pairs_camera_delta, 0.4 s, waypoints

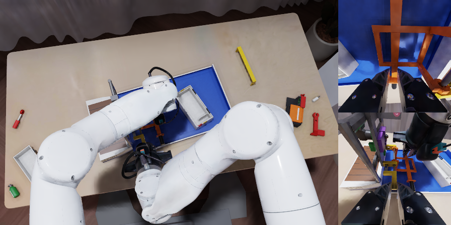R -77 112 921, -21 -41 89, 95 -30 8, 12. L -70 -40 1020, -17 3 98, -95 27 -17, 14. Camera 999, 0 -32 -95

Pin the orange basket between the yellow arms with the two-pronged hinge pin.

R: position x=-2 y=-5 z=+2 rotation rx=+0.0 ry=-0.1 rz=+0.1 grip=-12 | L: position x=+0 y=+0 z=+0 rotation rx=+0.0 ry=+0.0 rz=+0.0 grip=-14
